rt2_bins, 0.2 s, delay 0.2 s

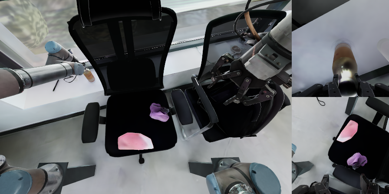R 258 -259 643, -2 17 -98, 83 56 8, 61. L 785 488 188, 33 -6 -94, 17 98 0, 33. Camera 88 -30 950, 47 -2 -88, -3 -100 0

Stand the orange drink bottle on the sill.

0 128 128 128 128 128 128 77 128 128 126 128 128 128 255
